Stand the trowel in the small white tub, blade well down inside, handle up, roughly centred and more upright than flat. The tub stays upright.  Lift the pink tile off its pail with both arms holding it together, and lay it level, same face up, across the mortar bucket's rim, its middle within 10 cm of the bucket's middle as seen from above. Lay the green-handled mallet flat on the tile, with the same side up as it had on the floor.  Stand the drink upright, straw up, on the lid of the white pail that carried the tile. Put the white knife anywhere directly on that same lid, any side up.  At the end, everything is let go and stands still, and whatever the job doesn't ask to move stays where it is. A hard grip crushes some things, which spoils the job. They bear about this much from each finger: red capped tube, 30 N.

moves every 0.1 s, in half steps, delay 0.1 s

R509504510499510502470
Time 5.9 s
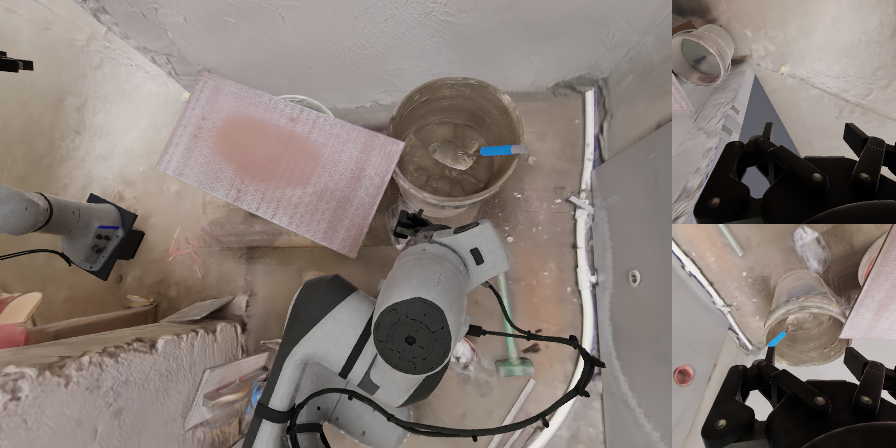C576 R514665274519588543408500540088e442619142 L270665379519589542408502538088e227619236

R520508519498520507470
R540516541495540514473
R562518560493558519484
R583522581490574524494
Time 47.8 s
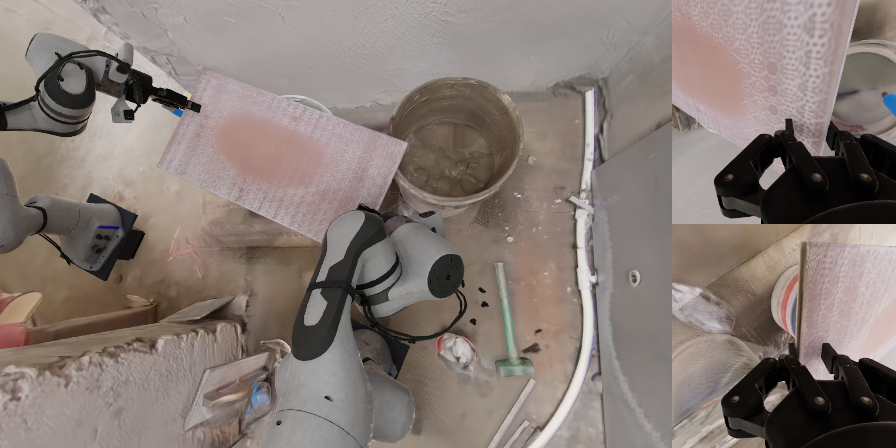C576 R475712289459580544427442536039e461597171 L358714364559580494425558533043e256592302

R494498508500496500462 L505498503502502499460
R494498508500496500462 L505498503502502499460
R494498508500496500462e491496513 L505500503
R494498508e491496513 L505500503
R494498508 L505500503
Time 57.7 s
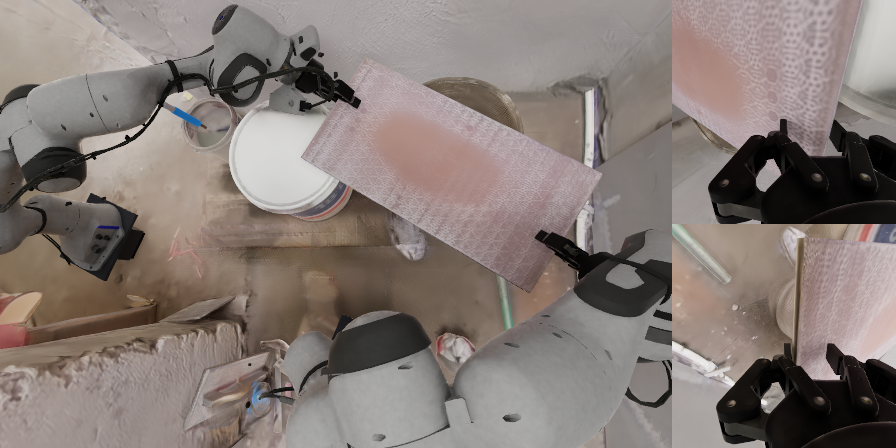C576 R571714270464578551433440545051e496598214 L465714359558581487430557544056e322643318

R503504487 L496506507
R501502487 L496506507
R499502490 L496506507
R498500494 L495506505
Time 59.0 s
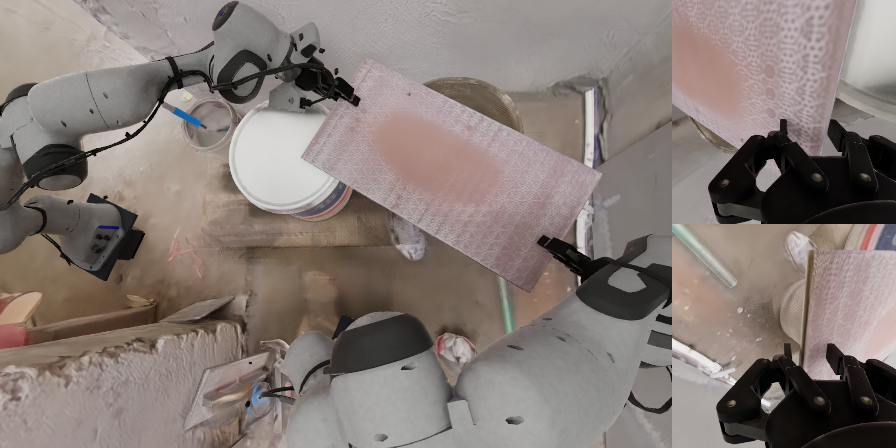C576 R572715267464579549433442545051e496598213 L464713360557581486429557543056e321643319

R523426433495478489500 L390378456
R511434426489466482500 L363358434500500500500
R492456413482448472500 L334364426498498499500
R480474404478436467500 L310380422498496499500
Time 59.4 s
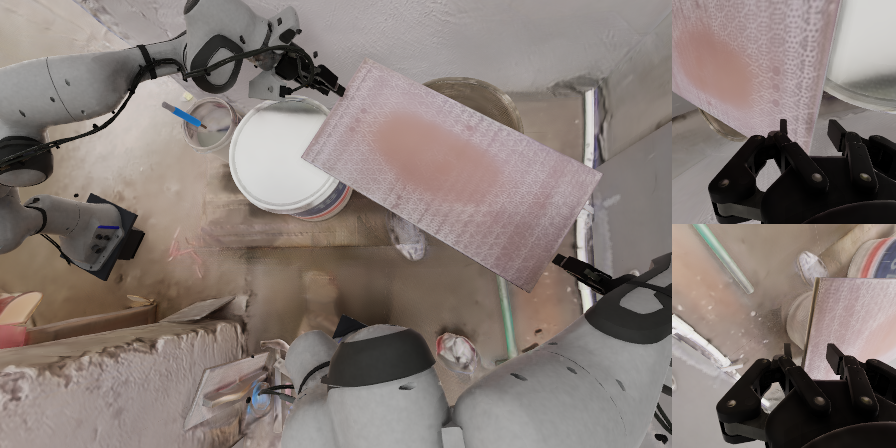C576 R576707256464584540424449540051e494597209 L455699360557581487428557541056e313628316

R474508393477430461500 L290404432495490497500
R469538388478430456500 L278424439493488496500
R469582395482438457500 L272436447490484494500
R467612403485448461500 L268442456488482495500
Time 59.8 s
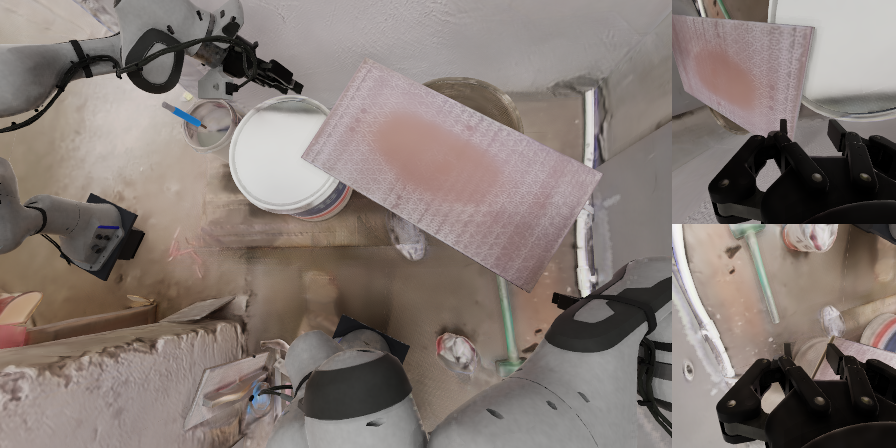C576 R575709237471595515406469516051e489595204 L433685355557581488426557536056e294607310

R469634417491460467508 L268444463490482492500
R475648424494470472508 L272444464490480492500
R481648431497478476506 L274442463489480491500
R490646432496484478500 L278442462489478491500
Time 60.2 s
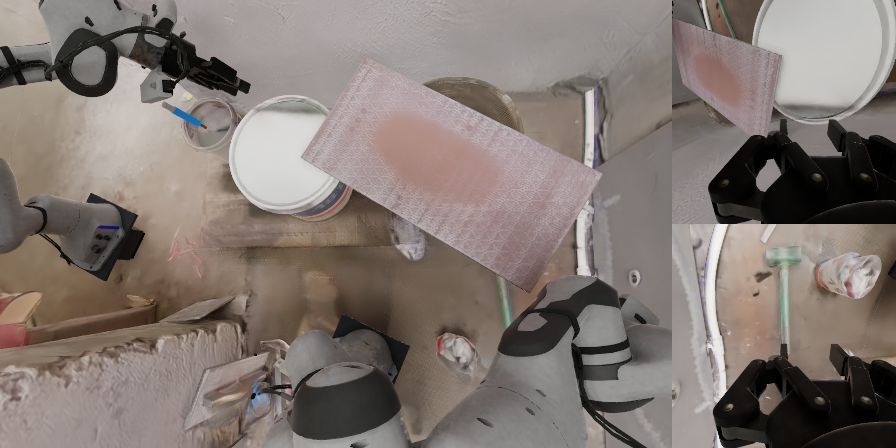C576 R571729223485599503401485497059e487594202 L405678353558581490423558526056e270595302

R496630441495488481500 L288444461487478489500
R501616450496490485500 L294448462487478491500
R506588461496494487500 L317458459490482492500
R508568471497496488500 L338464462490486494500
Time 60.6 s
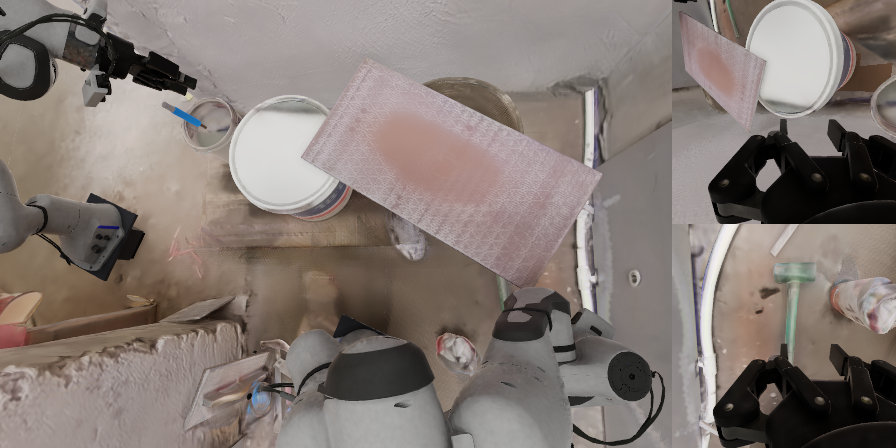C576 R569747214493600500401493489059e494597208 L379669353561579493422561515056e246592293

R510540485500498492500 L371474463492490494500
R509520493502500493500 L400482468494492493500
R510506499503502495500 L434492471495494495500
R511500501503502495500 L457498472497496497500
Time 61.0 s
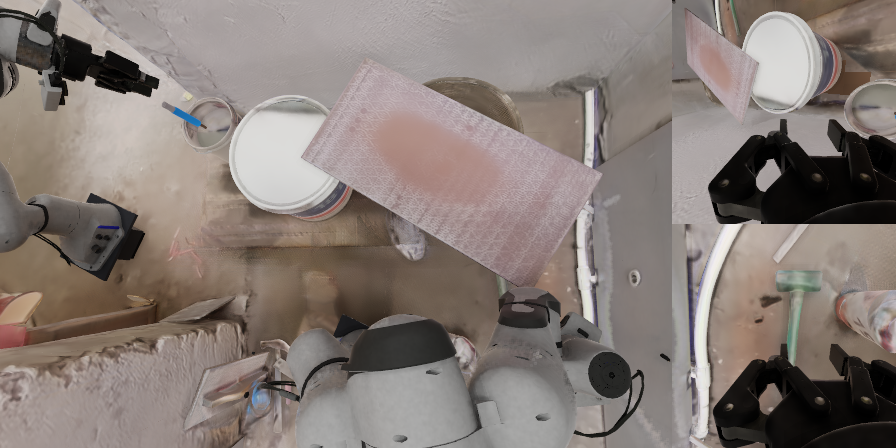C576 R569754211495600498401495487059e499600212 L363665351562578494423563509056e230595284

R509498502503504495500 L473502476
R509498504503504495500 L480504479
R507498502 L482502480
L483502482
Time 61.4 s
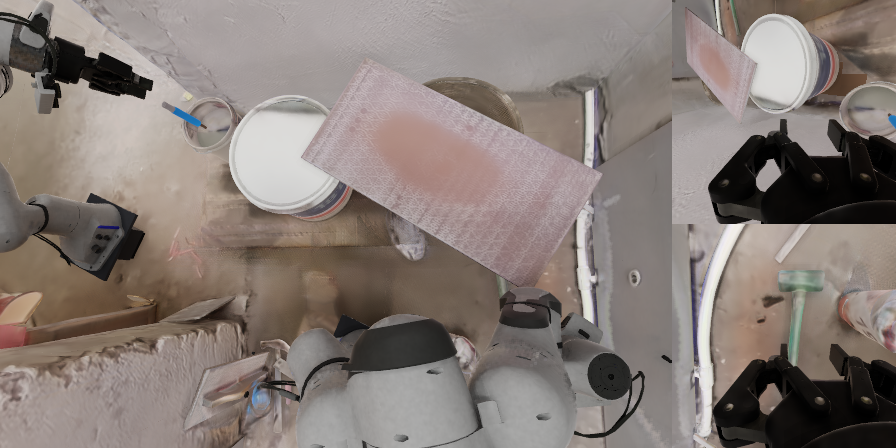C576 R570754211497600499401497488059e500600212 L360665350562578494422563508056e227596282

L485498483
L490496486
L493496491
L498498494
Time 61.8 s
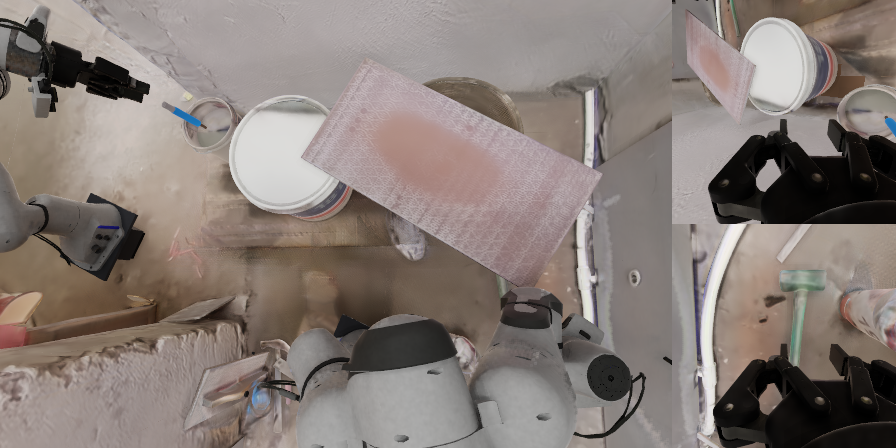C576 R570754212497600499401497489059e500600212 L358665349563577494423563508056e225597280

hold
L506500500
L509500502
L509500502
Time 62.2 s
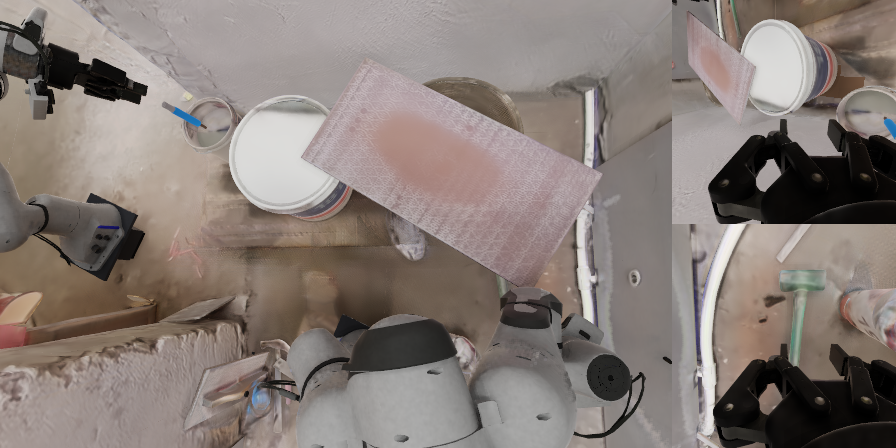C576 R570754211497600499401497489059e500600212 L357665348563577494423564508056e223597280

L509500502
L507500502
L507500502
L507500502
L507500502
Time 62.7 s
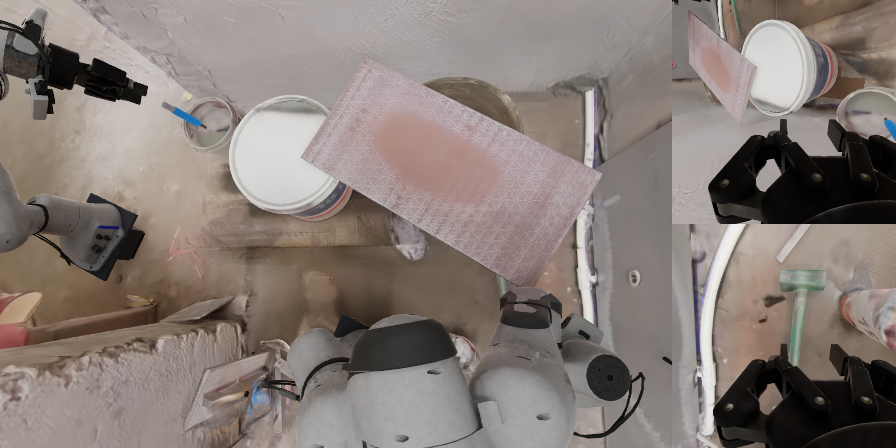C576 R570754211497600499401497489059e500600212 L357665348563577494423564507056e224597280

L507498502
L505496505
L504496505
L503498503
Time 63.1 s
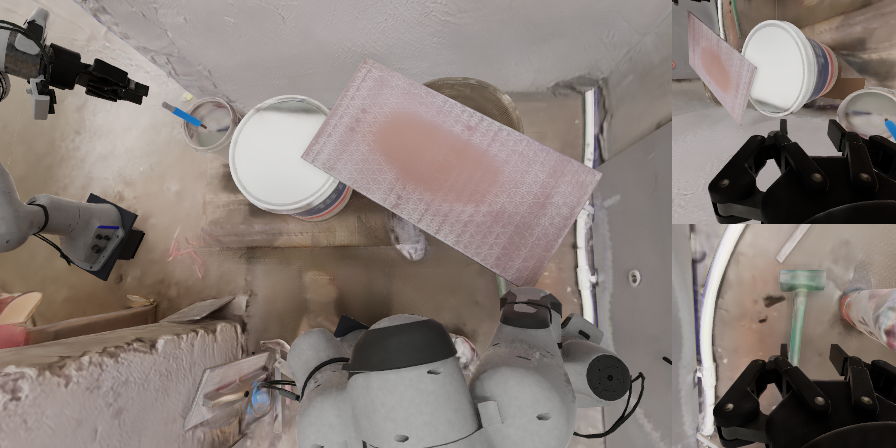C576 R570754211497600499401497489059e500600212 L358665348563577494423564507056e224597280

hold
hold
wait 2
R499518498
R498538494
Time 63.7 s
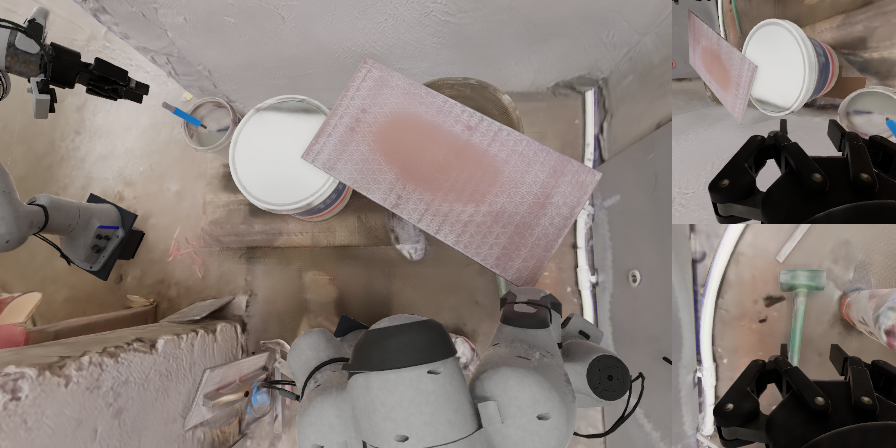C576 R570754212497600499401497489059e500600212 L358665348563577494423564507056e224597280

R496582485501502502500
R494620472497504503500
R497650466495504505500
R502664468493504506500
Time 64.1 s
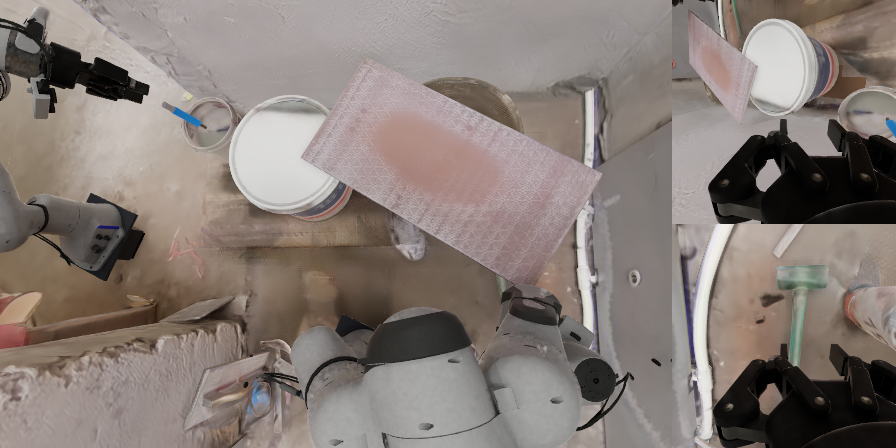C576 R568762211498600502400498490059e506604214 L358665348563577494423564507056e224597280

R509656479495502505500
R513646488
R517620495
R513608496
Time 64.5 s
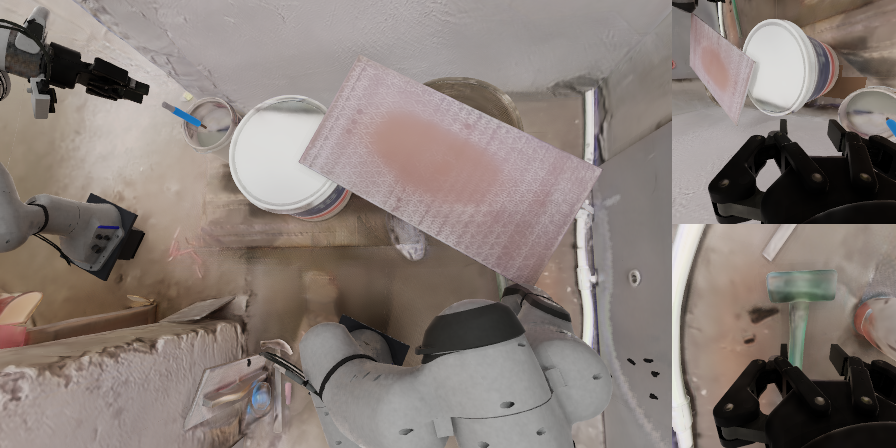C576 R567779207497600500400497492059e521614216 L358665348563577494423564507056e224597280

R500500500500500500500
R500500500
R502488499
R502488501
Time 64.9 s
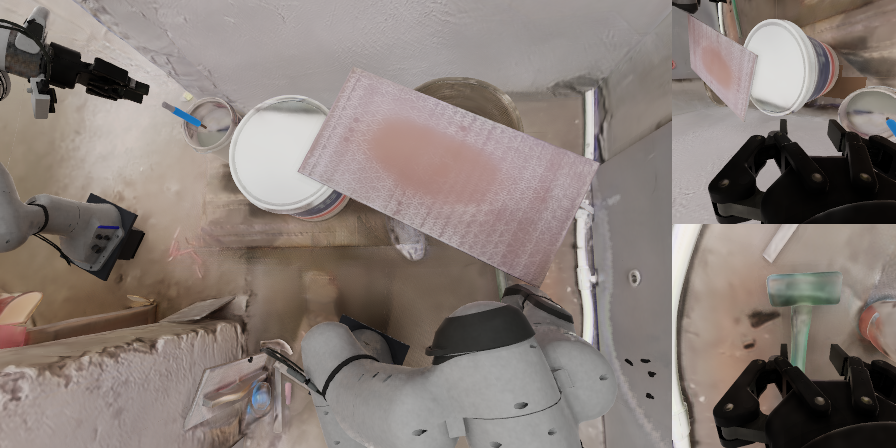C576 R568781207498600500400498492059e523616215 L358665348563577494423564507056e224597280

R497492503
R495496504
R493498504
R493498504
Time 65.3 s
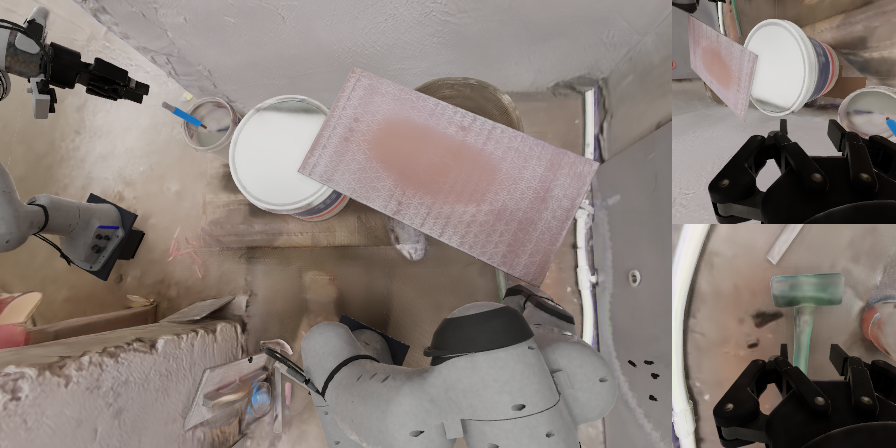C576 R569780207499600500400499492059e523616215 L358665348563577494423564507056e224597280

R493498504
R495498504
R497498503
hold
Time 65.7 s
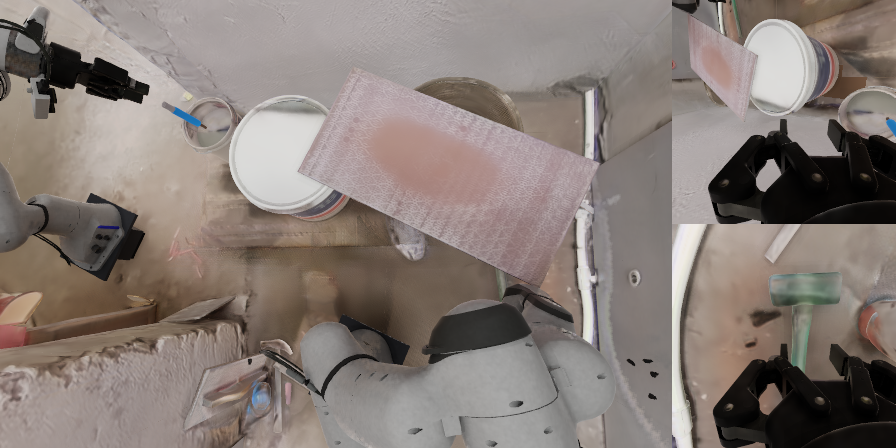C576 R568780207498600500400498491059e522616216 L358665348563577494423564507056e224597280

hold
hold
hold
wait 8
R497502490506500498460
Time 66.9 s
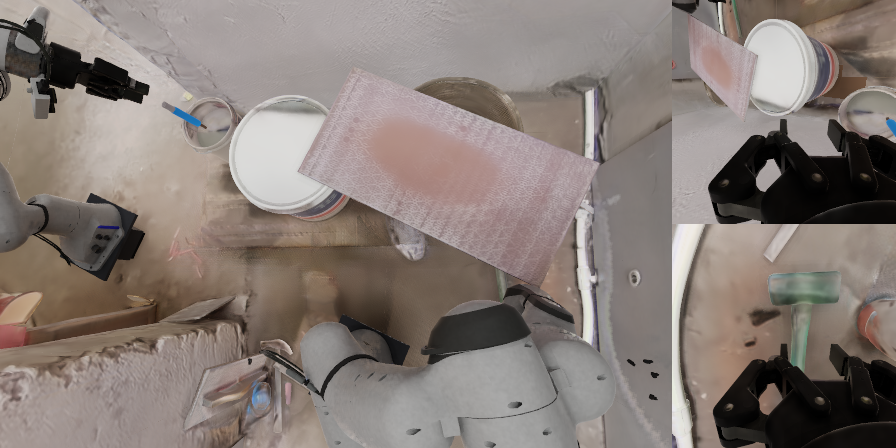C576 R568780207497600500400497492059e522615215 L358665348563577494423564507056e224597280

R495502483515500500460
R499506480523500500460
R506508478527500499460
R516518489526500497465
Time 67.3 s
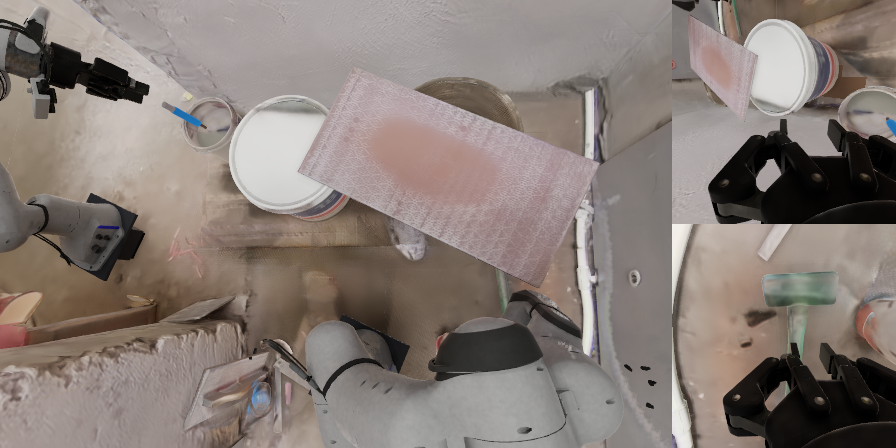C576 R566781205496600508400497492025e524615208 L358665348563577494423564507056e224597280

R523530508524498497475
R524546520518498499485
R521560523512498499495
R516568520508498500500
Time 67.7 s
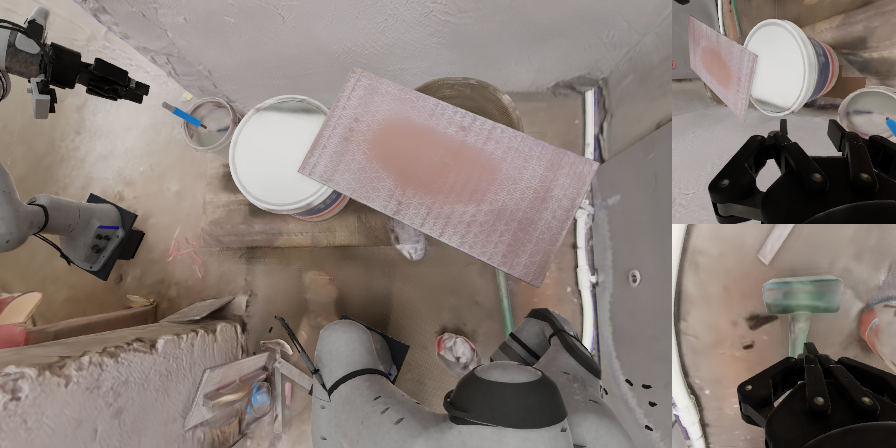C576 R567783205497598517400498492000e526617198 L358665348563577494423564507056e224597280

R514568515
R516554506
R500500500500500500500
hold
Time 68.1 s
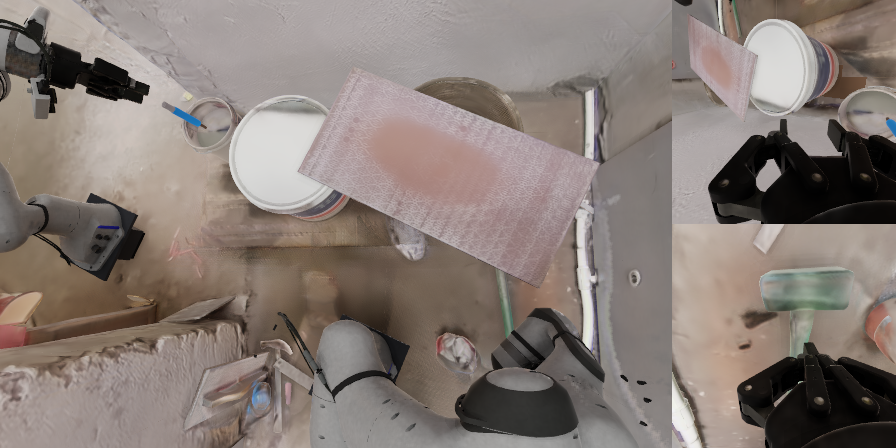C576 R567786206495598519400497492000e529620196 L358665348563577494423564507056e224597280

R499510502
R499510502
R499510502
R501510502
R499510502
R501510502
R501510502
R501510502
R501510502
R501510502
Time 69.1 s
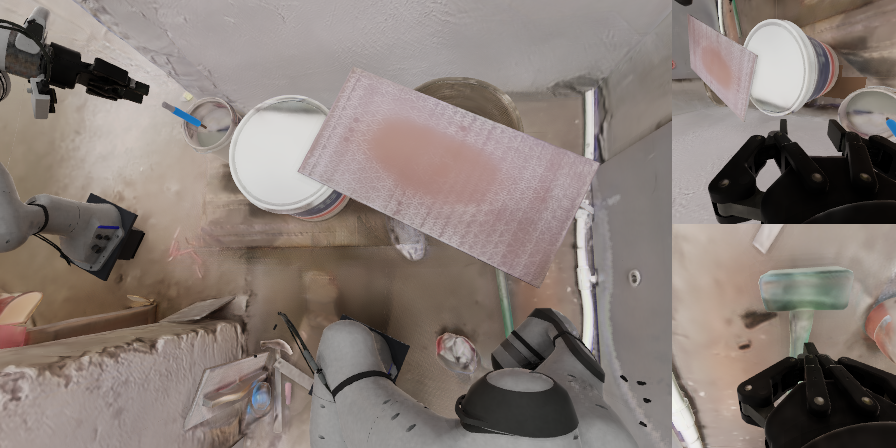C576 R567786206495598520400497492000e529620196 L358665348563577494423564507056e224597280

R501510502
R501510502
R501510502
R501510502
R501510502
R501510502
R502510501
R502500501
R502490501
R507490502500498500540
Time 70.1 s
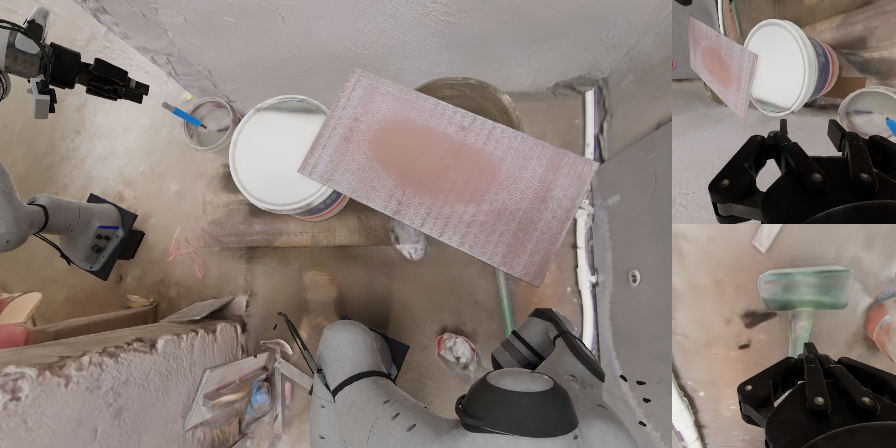C576 R567786206495598520400497492000e529620196 L358665348564577494423564507056e224597280

R509488504499498498540
R516488504499498498540
R530488504499498496540
R537492504499498496537
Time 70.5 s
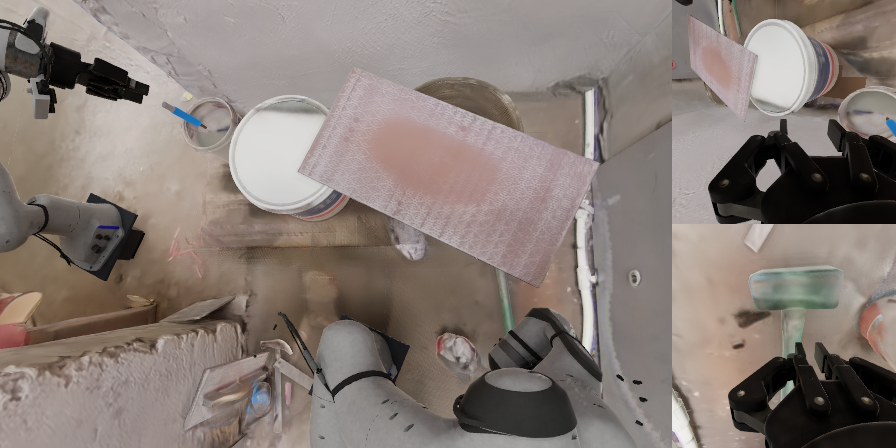C576 R565786207495598519400496492027e528619196 L358665348564577494423564507056e224597280

R529496500499500496527
R518510497499500498517
R512520492499500498508
R514528492
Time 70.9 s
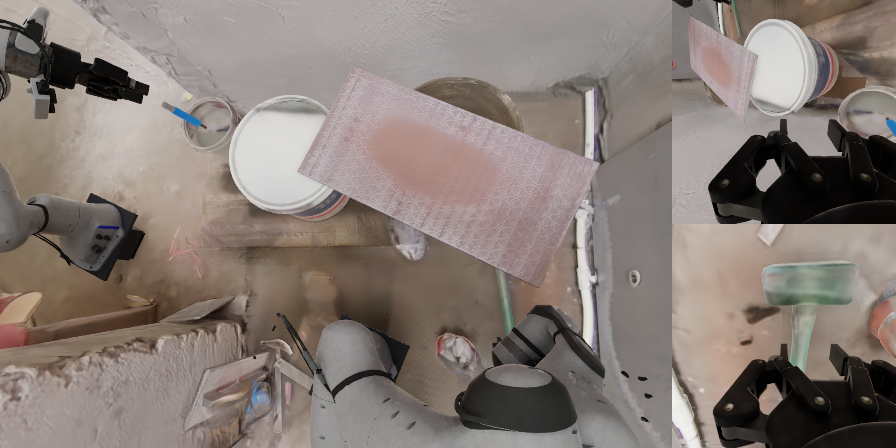C576 R567787208495598520400497491059e530621197 L358665348564577494423564507056e224597280

R516534491
R518532491
R518528491
R518514491
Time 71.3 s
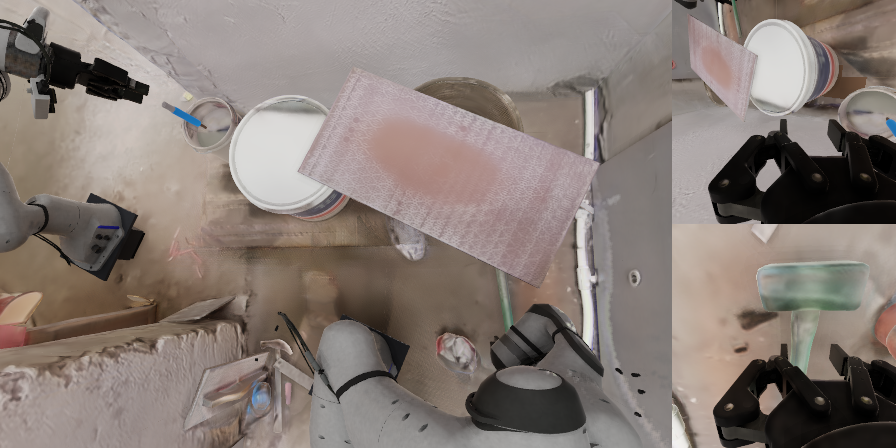C576 R567792208495598519401496490059e533625196 L358665348564577494423564507056e224597280

R520504490
R521496492
R521490492
R519490493499502496460
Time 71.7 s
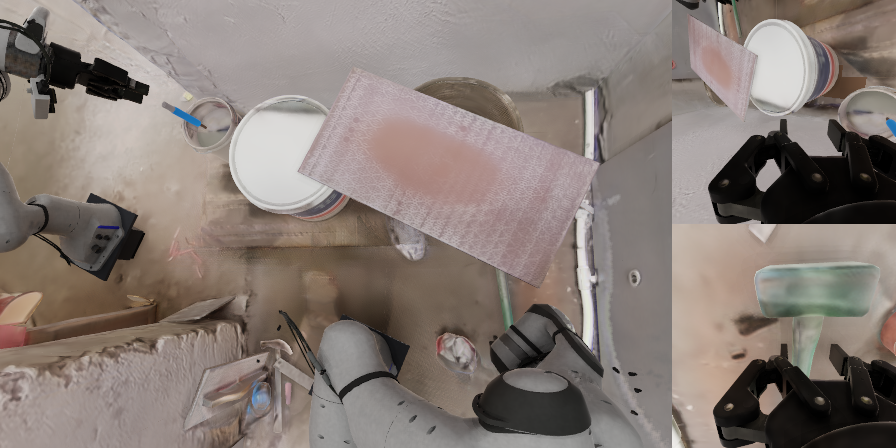C576 R567794208494598519401496490059e535627195 L358665348564577494423564507056e224597280

R516490491499502496460
R512490492499502496460
R509490493499502498460
R503492497500500500465
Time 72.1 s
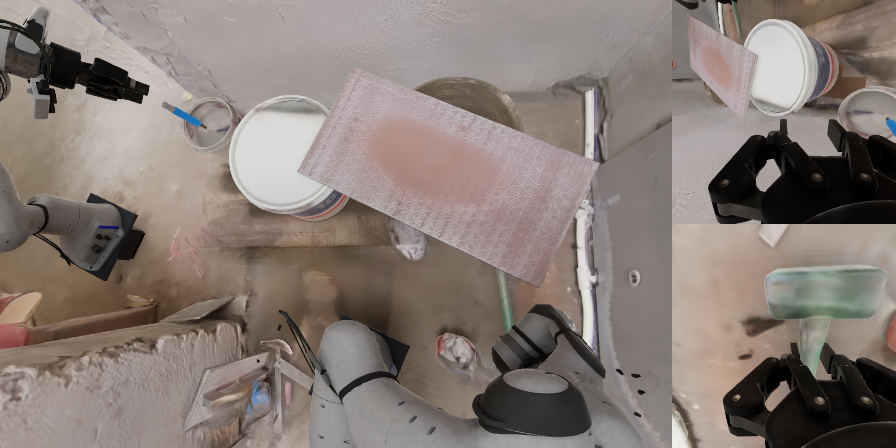C576 R569794207496598519400498491033e535627195 L358665348564577494423564507056e224597280

R499494498500500500469
R498494499500500500469
R498494501500500500469
R498494501
R498494501
R498494501
R498494501
R498494501
R498494501
R498474501
R498456499500498500490
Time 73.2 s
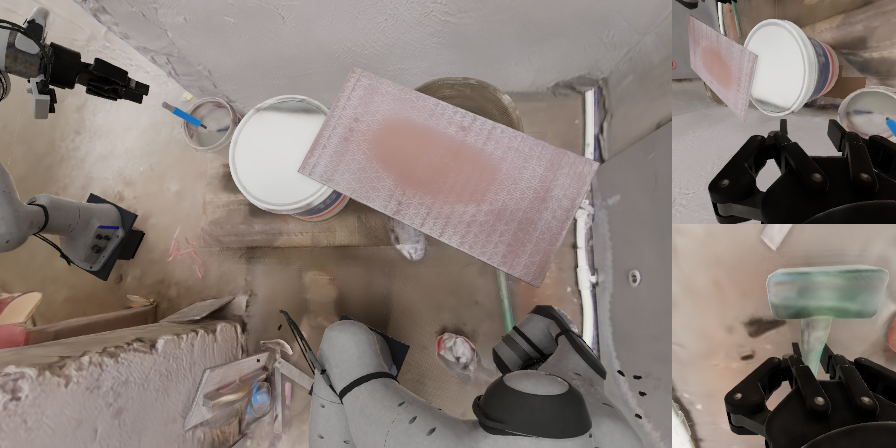C576 R569793207497598519400498491031e534626195 L358665348564577494423564507056e224597280

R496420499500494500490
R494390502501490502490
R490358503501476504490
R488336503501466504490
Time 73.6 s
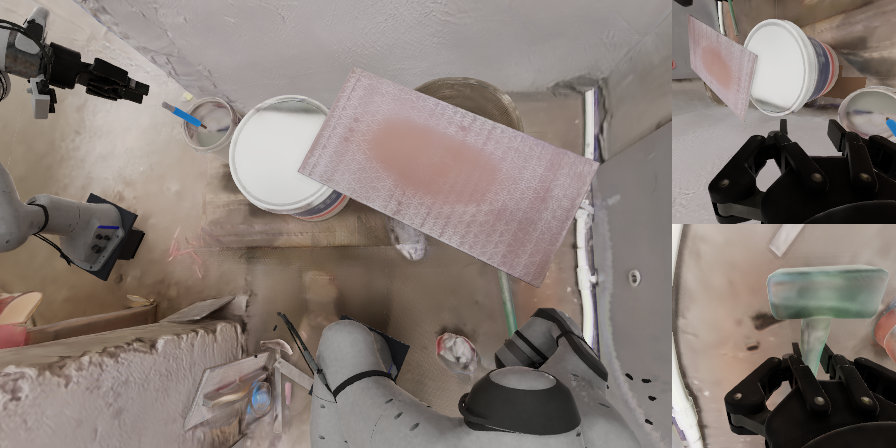C576 R570782206497598519401499486031e525617197 L358665348564577494423564507056e224597280

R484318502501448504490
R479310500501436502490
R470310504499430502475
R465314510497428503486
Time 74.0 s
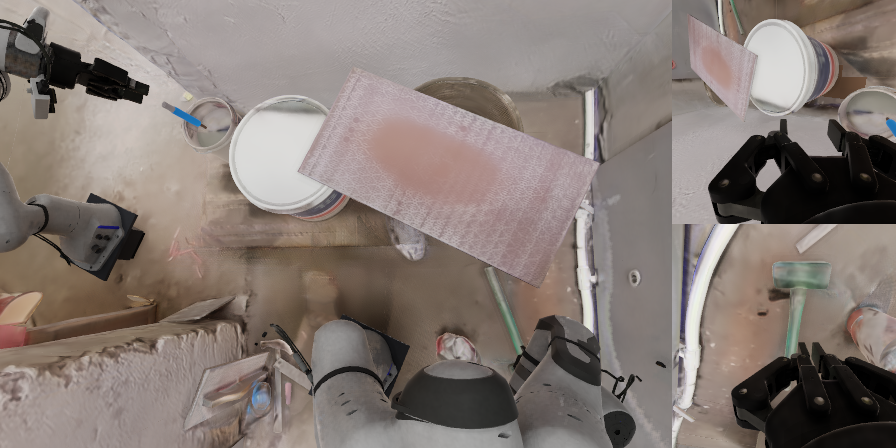C576 R571759206492598518408500461011e508603200 L358665348564577494423564507056e224597280

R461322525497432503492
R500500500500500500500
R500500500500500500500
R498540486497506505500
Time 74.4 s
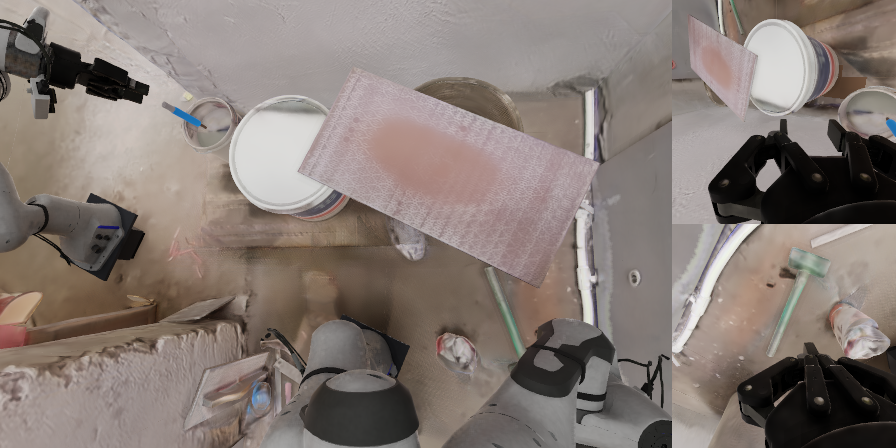C576 R569736210490598517419502441000e487594199 L358665348564577494423564507056e224597280

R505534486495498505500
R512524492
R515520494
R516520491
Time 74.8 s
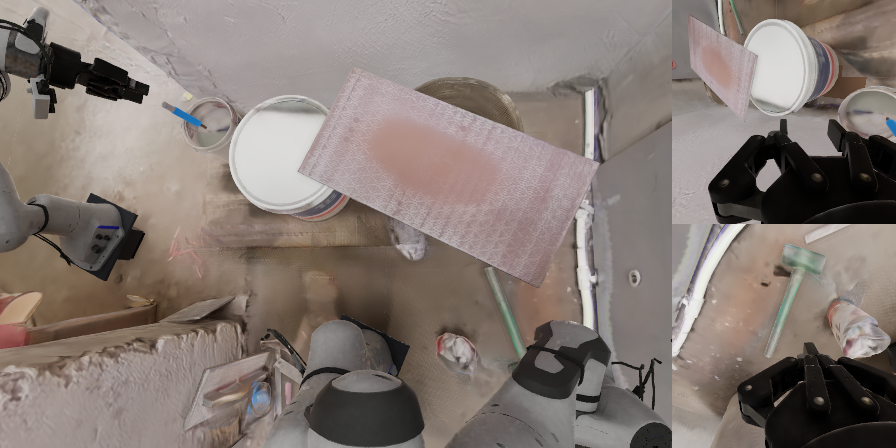C576 R567739209488598518418501442000e488594199 L358665348564577494423564507056e224597280

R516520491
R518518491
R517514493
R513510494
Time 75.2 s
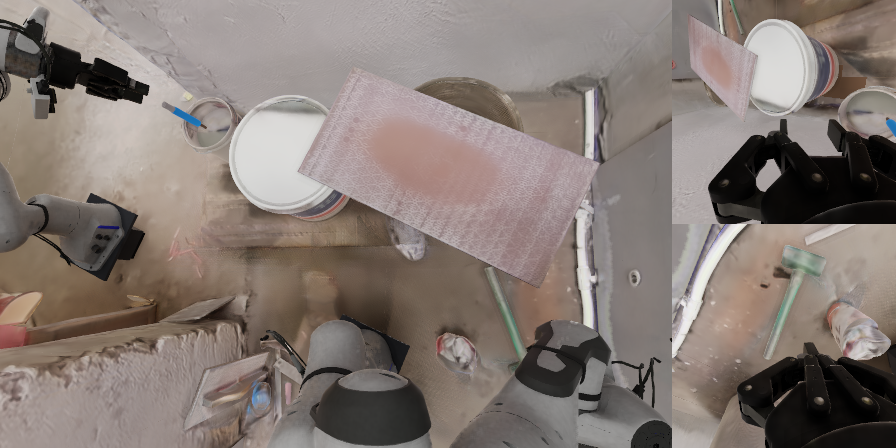C576 R568740209488598517419500442000e490595199 L358665348564577494423564507056e224597280

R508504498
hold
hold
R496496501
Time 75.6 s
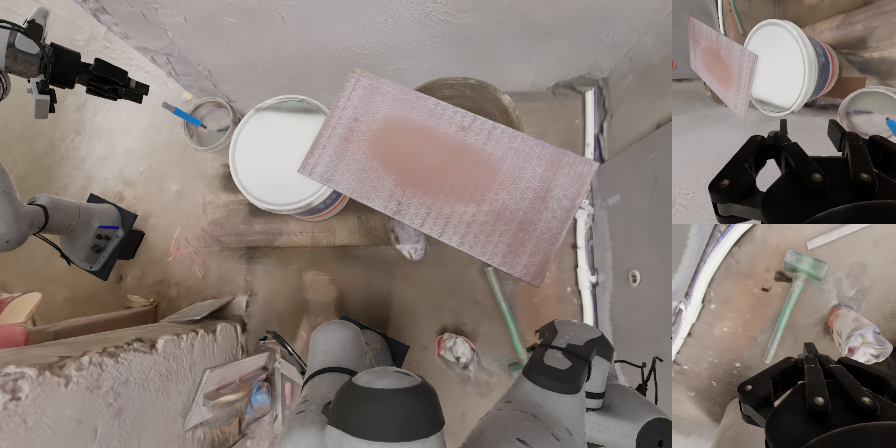C576 R570742208487598516419499441000e493596199 L358665348564577494423564507056e224597280

R496496501
R496496501
R496496501
R496496501
R496496501
R496496501
R496496501
R498514501499506498540
R499534498499512498540
R503574497499524498540
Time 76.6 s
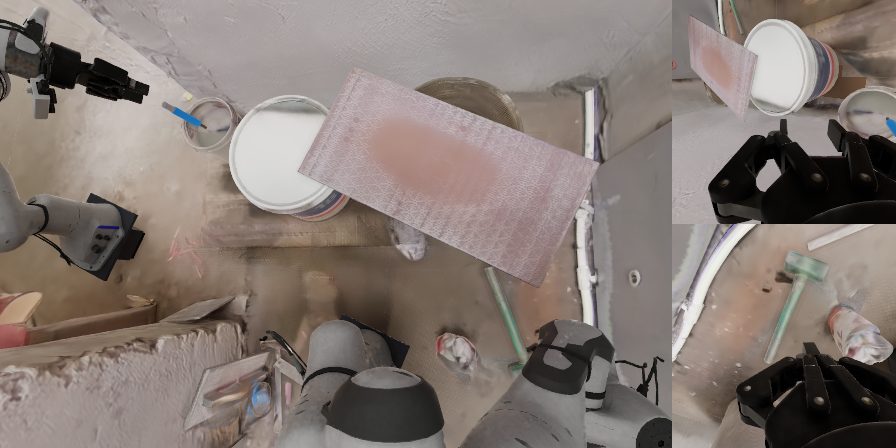C576 R570742208488598515419499442007e493596200 L358665348564577494423564507056e224597280

R508610498502534499540
R512642499501540502536
R516662498499540502527
R516664498499534502517
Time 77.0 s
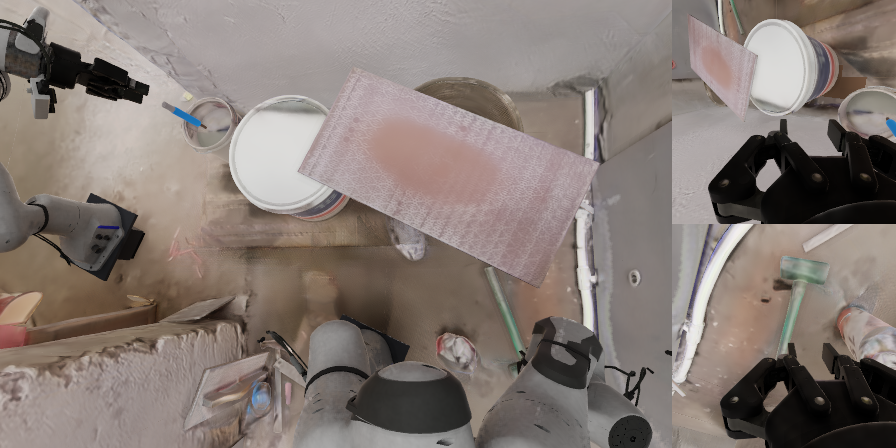C576 R570753207493598517411502455046e501599201 L358665348564577494423564507056e224597280

R520658499501528504507
R523642500503520503500
R525630499502516501500
R523616500504510501500
